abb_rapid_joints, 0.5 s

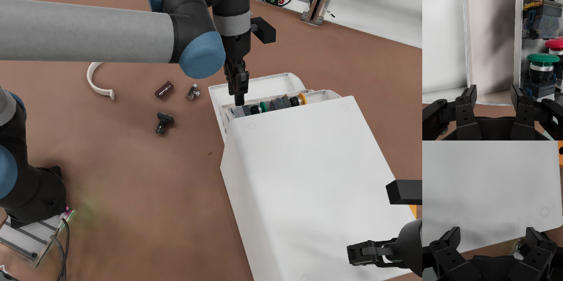R joints -203 -117 117 -88 -90 17, 141 -239 322, -3 -2 -100, 39 -92 1, 85. L joints -183 -74 95 -109 -115 3, 398 111 234, -34 -26 -91, -71 -56 43, 46. Camera -1 -1 832, 39 18 -90, 41 -91 0
T_ROB_R: MoveAbsJ [-203.2,-116.8,116.7,-88.1,-89.9,16.6], vmax, fine, tool0;
T_ROB_R: g_MoveTo 84.9;
T_ROB_L: MoveAbsJ [-183.1,-74.3,95.1,-109.3,-115.3,2.9], vmax, fine, tool0;
T_ROB_L: g_MoveTo 45.8;

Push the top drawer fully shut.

T_ROB_L: MoveAbsJ [-182.5,-72.8,97.4,-112.3,-125.5,4.0], vmax, fine, tool0;
T_ROB_L: g_MoveTo 45.7;
